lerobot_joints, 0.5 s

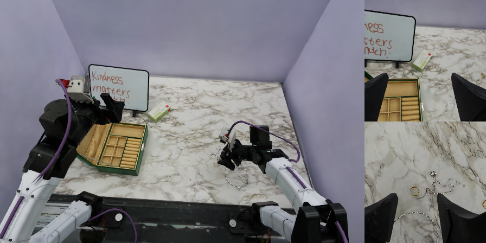R joints 9 62 33 -23 -40 -47, 238 -177 104, 36 71 -61, 92 -39 8, 56. L joints -16 42 58 -23 -3 -14, 274 231 364, 97 -21 -14, -18 -96 23, 87. Camera -159 -5 900, 57 0 -82, 4 -100 3
{"right_j1.pos": 8.5, "right_j2.pos": 61.6, "right_j3.pos": 32.8, "right_j4.pos": -23.4, "right_j5.pos": -40.5, "right_j6.pos": -46.9, "right_grip.pos": 65, "left_j1.pos": -15.5, "left_j2.pos": 41.6, "left_j3.pos": 58.1, "left_j4.pos": -23.4, "left_j5.pos": -2.5, "left_j6.pos": -14.3, "left_grip.pos": 100}

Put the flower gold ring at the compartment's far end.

{"right_j1.pos": 10.5, "right_j2.pos": 68.8, "right_j3.pos": 31.0, "right_j4.pos": -20.0, "right_j5.pos": -41.8, "right_j6.pos": -56.9, "right_grip.pos": 65, "left_j1.pos": -15.5, "left_j2.pos": 41.6, "left_j3.pos": 58.1, "left_j4.pos": -23.4, "left_j5.pos": -2.5, "left_j6.pos": -14.3, "left_grip.pos": 100}
